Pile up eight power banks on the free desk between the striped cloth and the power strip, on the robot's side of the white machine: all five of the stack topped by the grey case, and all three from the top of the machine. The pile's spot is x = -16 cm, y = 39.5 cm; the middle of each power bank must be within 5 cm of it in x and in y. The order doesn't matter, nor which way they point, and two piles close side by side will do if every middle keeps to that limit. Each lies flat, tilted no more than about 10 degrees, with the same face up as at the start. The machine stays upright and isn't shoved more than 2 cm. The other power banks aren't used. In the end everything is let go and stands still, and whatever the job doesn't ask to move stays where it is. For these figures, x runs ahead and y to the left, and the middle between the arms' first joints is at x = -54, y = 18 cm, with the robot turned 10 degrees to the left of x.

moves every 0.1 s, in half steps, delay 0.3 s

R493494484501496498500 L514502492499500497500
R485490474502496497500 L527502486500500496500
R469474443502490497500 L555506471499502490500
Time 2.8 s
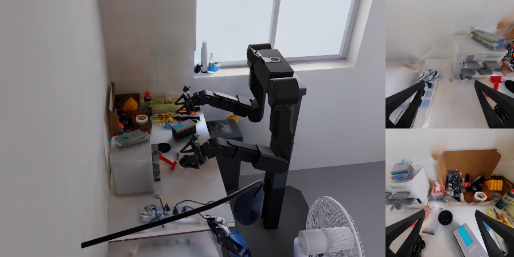C535 R476774697407534488488503599099e591786721 L489776586407536490489499599099e607786588

R456464422503486495500 L579508455498500487500
R446458397502480492500 L597506442496500484500
R442462385502478489500 L602504445497502482500
R438460383503478488500 L589498447494500487500
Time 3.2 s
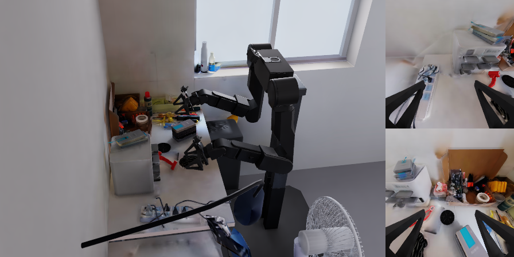C535 R474771691409538485483500599099e585786720 L496778584410543492491498600100e613785586

R440464379503478488500 L575498454495500490500
R439466381505478489500e383460461 L555498471498500492500
R440472384506478487500e384450467 L542496474497500493500
R435492395507478485500 L519492488
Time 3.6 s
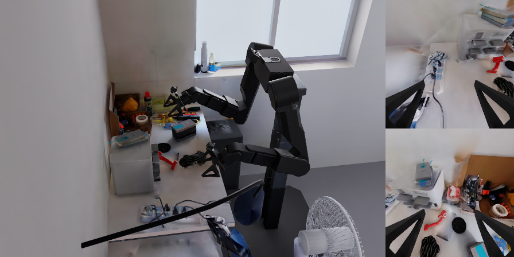C535 R464763669416546473469499595099e564783711 L514781574416553493491499600100e628779578

R430514408507480485500 L507492493
R435542425505482484500 L502492497
R440558445507486485500e437454496 L502492497
R453556469506492487500e453464509 L502494497
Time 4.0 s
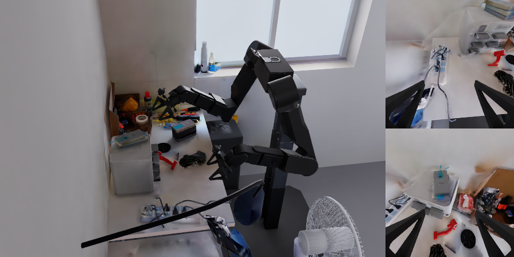C535 R452757648424553462454498589099e543775705 L521782571418557493491499600100e635776576

R464546483508494491500 L501496498
R477530503504500493500
R489516507
R495504504
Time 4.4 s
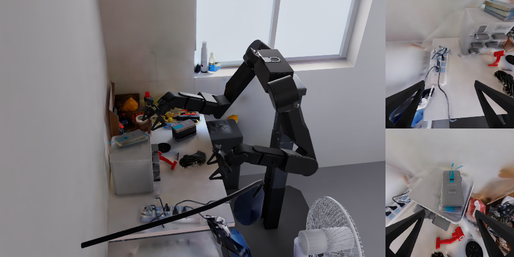C535 R442764636433560456444499583099e532767702 L521781571418557493491499600100e635776576

R493502503
R493502503
R495502504
R495502504
R496502502
hold
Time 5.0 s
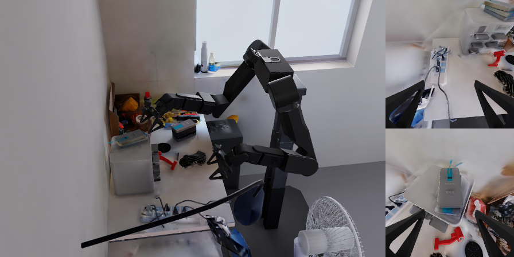C535 R441766636434561457445499583099e531766702 L521781571418557493491500600100e635776575

hold
hold
R493520493
R482538487500502500500
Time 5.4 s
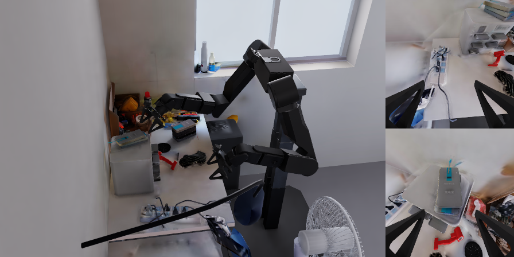C535 R441767637434562457445499583099e531766702 L521781571418557493491500600100e635776575

R473552479
R466550472
R479526473e476478493
R483522473e475476494
R481528477
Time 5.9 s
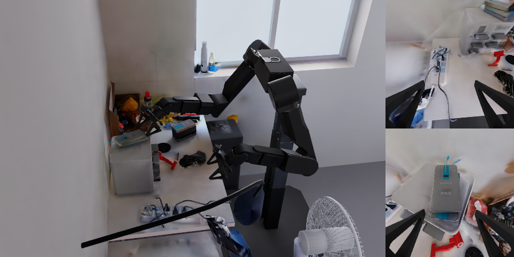C535 R436773636433561458446499584099e529764702 L521781571418557493491500600100e635776575

R477536488
R488524488
R494516482
R495512478
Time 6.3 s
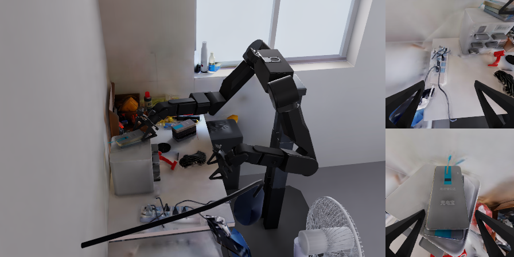C535 R430778632433561458446499584099e524759699 L521781571418557493491500600100e635776575

R492512479e483480494
R494510480e483480497
R493510489
R494516491
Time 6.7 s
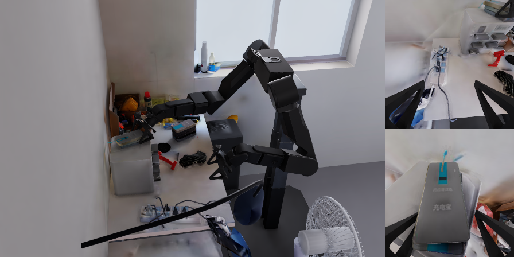C535 R428780630433561458446500584099e522757698 L521781571418557493491500600100e635776575

R495518490
R497518493
R505518491
R508518491
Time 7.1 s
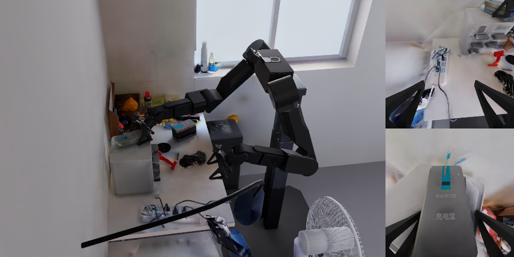C535 R426781629433560457445499584099e520754698 L521781571418557493491500600100e635776575

R511518490
R511518490
R511516490
R508512491
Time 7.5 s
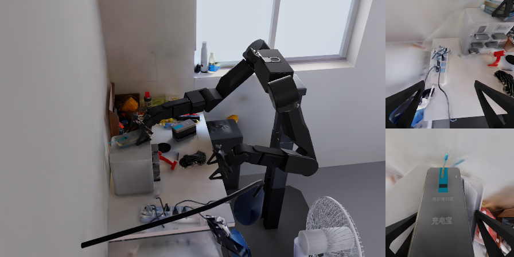C535 R425781629432560457446498584099e519753697 L521781571418557493491500600100e635776575

R508512491
R508512491
R507512493
R508510495
R505510499
R505510499501500498460
R505510499501500498460
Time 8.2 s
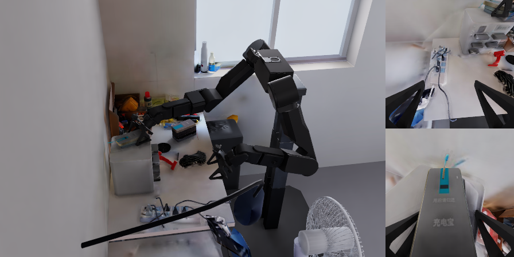C535 R425781628432560457446499584099e519753696 L521781571418557493491500600100e635776575

R503510507501502498460
R501510510501502498460
R503510507500500500460
R502508504500500500460
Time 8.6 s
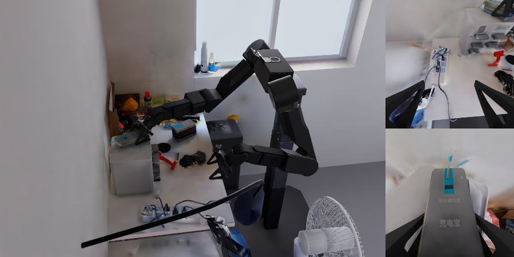C535 R425781626433560457445499584072e519753696 L521781571418557493491500600100e635776575

R502490504
R502472504
R501454503
R498440503498500503460
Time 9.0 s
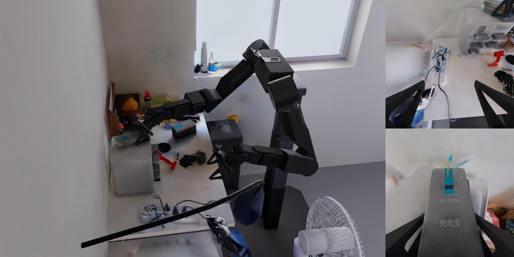C535 R426781626433560457445499584072e519753696 L521781571418557493491500600100e635776575

R494442499496500507460
R488442493494498510460
R486446492493498512490e489488507
R488448493494500510490
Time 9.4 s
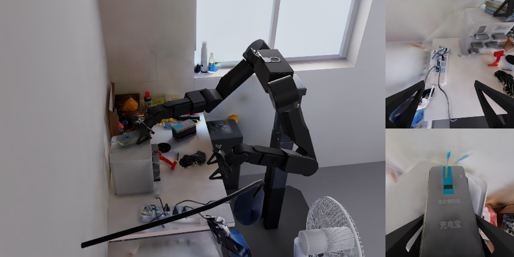C535 R428781628436566460446499584070e519753696 L521781571418557493491500600100e635776575

R488450493495498511490
R486448492494498510490
R488454493495500509490
R489460495496500507490
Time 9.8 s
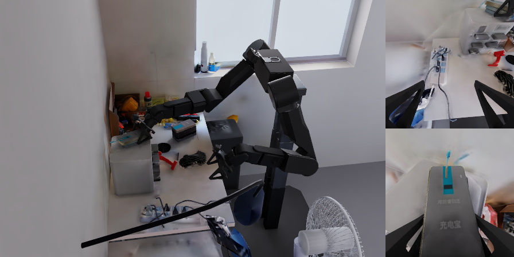C535 R428780628436565459446500584070e519753697 L521781571418557493491500600100e635776575

R490466494496500507490
R492476498
R496490500
hold
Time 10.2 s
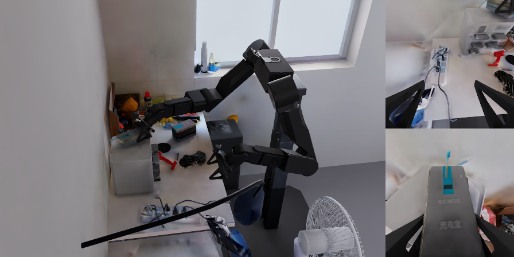C535 R427777627435563458445499584070e519753697 L521781571418557493491500600100e635776575

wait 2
R515502498501498498490
R532502494
R567502482499496502490
R599510469499492502490
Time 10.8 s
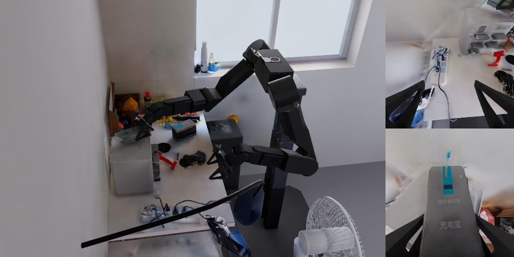C535 R427774627434562457445499584070e519753697 L521781571418557493491500600100e635776575

R628514459500490500490
R638510458500490500490e564562514
R640496454496488502490e562554514
R639488453497486505490
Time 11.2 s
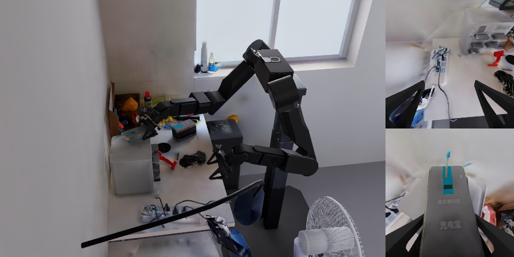C535 R438774625435563457445499583070e524759699 L521781571418557493491500600100e635776575

R639496456498488503490
R644508457497488501490
R645524455496488500490
R640536454497488498490
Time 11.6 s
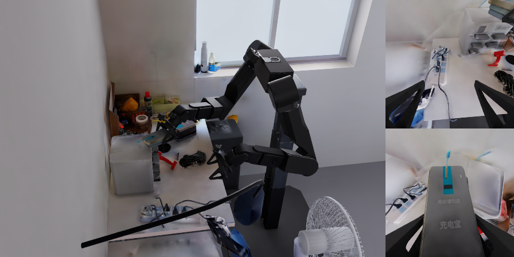C535 R463774619436562455441498581070e536770701 L521781571418557493491500600100e635776575

R622562457497488498490e565534505
R606580461497488498490e558528512
R579610478502488497490
R558638493503492495490
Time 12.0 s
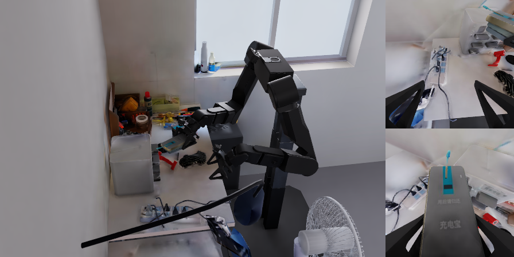C535 R486780613438561451436498577070e549778701 L521781571418557493491500600100e635776575

R538666502508494491490
R529678506511494490490
R523664505511494490490
R522650506509494489490
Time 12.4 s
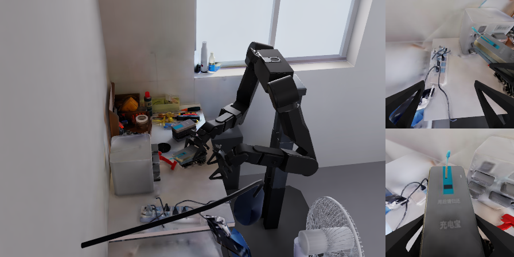C535 R497794608439556444432499573070e557781704 L521781571418557493491500600100e635776575

R522622502507496493490
R522604502507498493490
R524578491504496493490
R524558487501496494490
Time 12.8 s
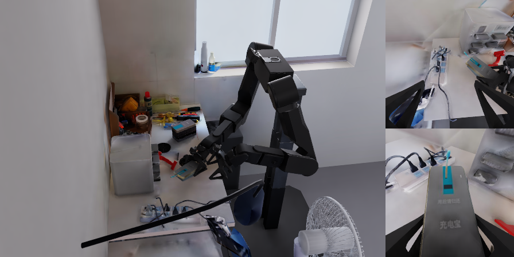C535 R497820609442559443429499571070e560782705 L521781571418557493491500600100e635776575

R519542488
R518534490e490496489
R516526489e487496490
R513520489504494500490
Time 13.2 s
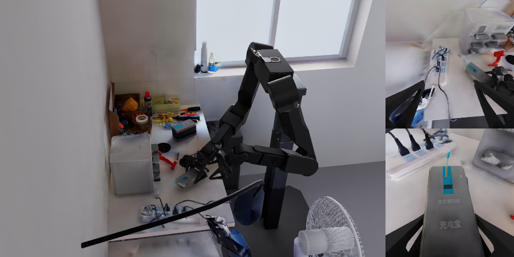C535 R498832610444560444429498570070e559782704 L521781571418557493491500600100e635776575

R511520497
R513518498
R515518498
R515518498
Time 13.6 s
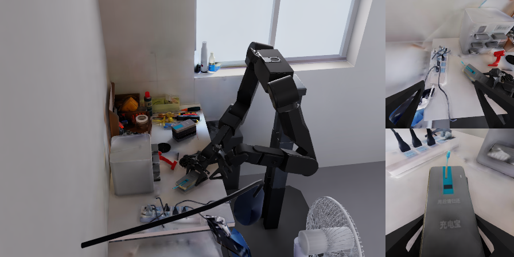C535 R499835609445560443428499569070e558782703 L521781571418557493491500600100e635776575

R515518498
R515518498
R514514497
R512512496
R511508497
R510508499
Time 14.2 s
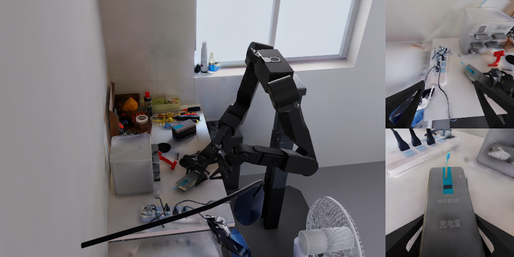C535 R499835609445561443427499569070e557782703 L521781571418557493491500600100e635776575

R510508499499500497531
R511508497499500497531
R505490499501500498528
R504476505501500498508
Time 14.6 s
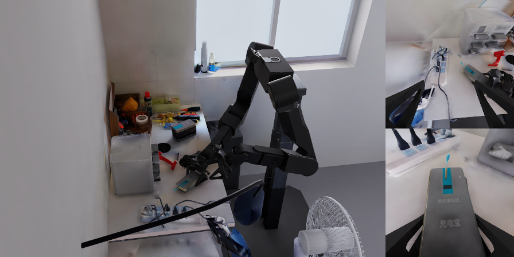C535 R499835609445561443427499569071e557782702 L521781571418557493491500600100e635776575

R500440504
R500414504
R497414520498500503500
R499426532
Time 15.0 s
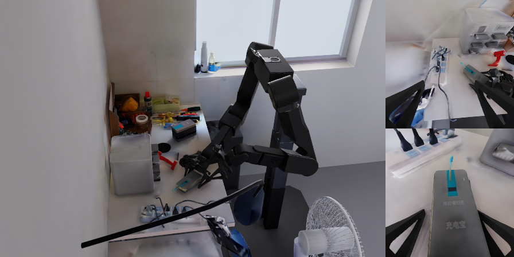C535 R500833607446562443427500568099e557782702 L521781571418557493491500600100e635776575

R497448562500502500500
R496464587501504498500
R495472616503508495500
R491470633503508495500
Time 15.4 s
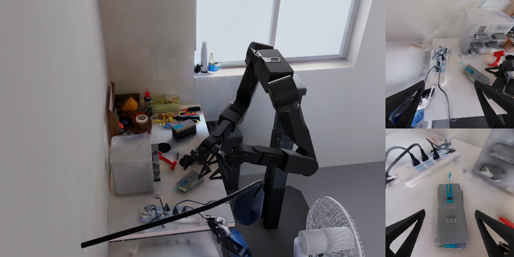C535 R500819610447563443427499568099e557781708 L521781571418557493491500600100e635776575

R490462635502506497500
R490460635504506498500
R492458631504506498500
R492460631505506496500
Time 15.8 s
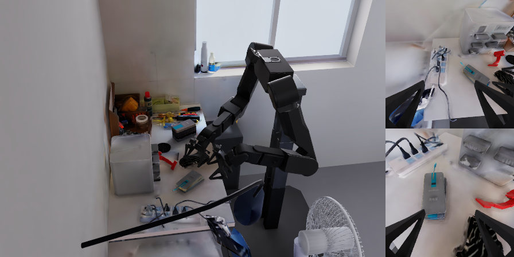C535 R500816631448568448429500571099e560780725 L521781571418557493491500600100e635776575

R491460633505506496500
R490460635507506497500
R493462634507506497500
R496462633507506497500
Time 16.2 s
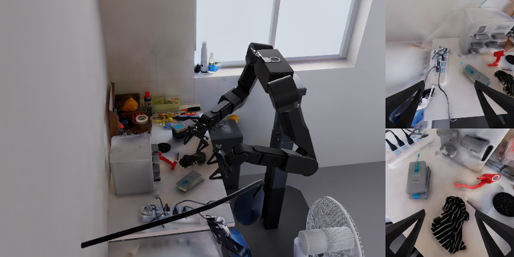C535 R498811655450573453432501573099e563773744 L521781571418557493491500600100e635776575

R496462633507506497500e537438588
R494462632508504498500e538432584
R492464631509506496500
R493462634509506496500
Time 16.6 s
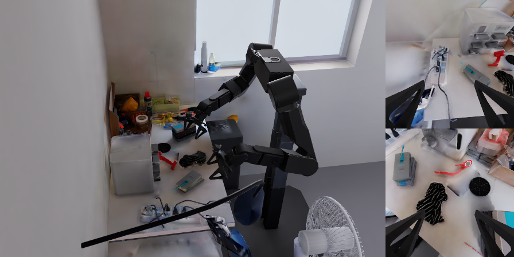C535 R497806680452577458435501576099e567762762 L521781571418557493491500600100e635776575

R493466620508504498500
R495474607509504496500
R491496579510504492500
R484516568512506491500
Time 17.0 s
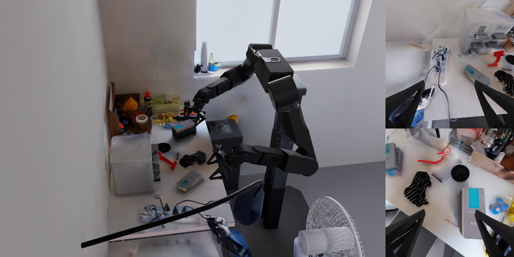C535 R496801705455581463438501578099e572749776 L521781571418557493491500600100e635776575

R477540542512506488500
R468548522513504487500
R468542502511504490500
R478536494507504493500
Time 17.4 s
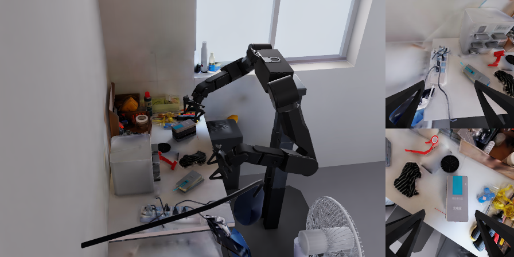C535 R495802718459586468439500579099e573742781 L521781571418557493491500600100e635776575

R489516503
R489502510
R491494511
R491492511
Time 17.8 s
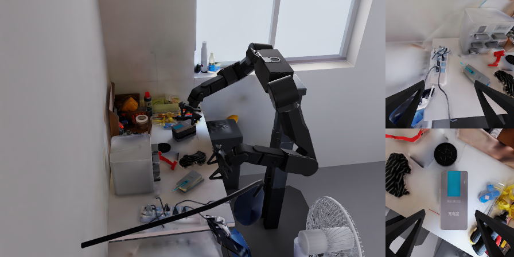C535 R492811717466590474440500580099e568746777 L521781571418557493491500600100e635776575

R491492511
R492492509
R493494507
R495496504
R497496505
R498498503
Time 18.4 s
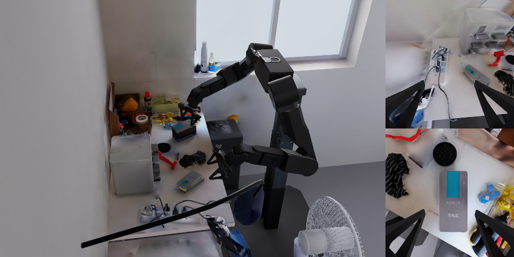C535 R491811718465590474440500580099e567747777 L521781571418557493491500600100e635776575

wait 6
R500522504
R498542508
R495556504
R495552490
R491542476
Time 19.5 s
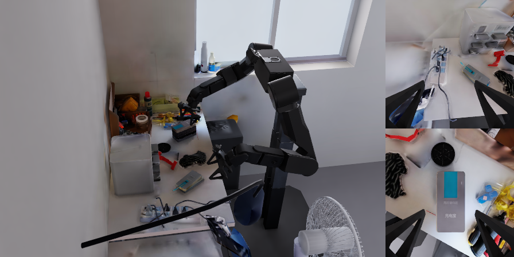C535 R490812719464590476441498580099e567747777 L521781571418557493491500600100e635776575

R494524482
R497520489
R496520488
R496522484
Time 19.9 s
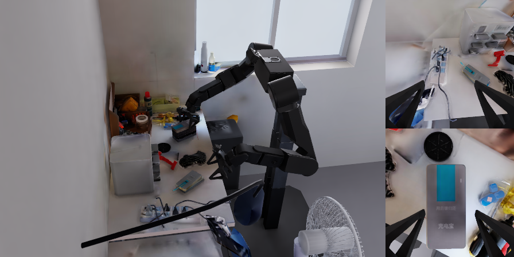C535 R488821720465591477441498581099e565750774 L521781571418557493491500600100e635776575

R497520482
R498520485
R497520486
R496518484
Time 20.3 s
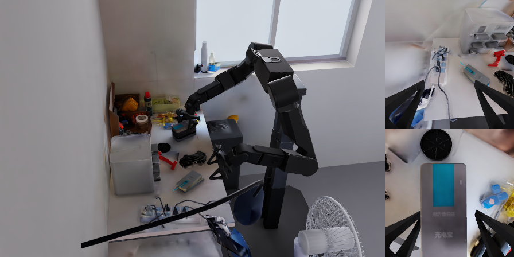C535 R487823719465591477441498581099e564751772 L521781571418557493491500600100e635776575

R499514486
R501508487
R503504488
R503504488
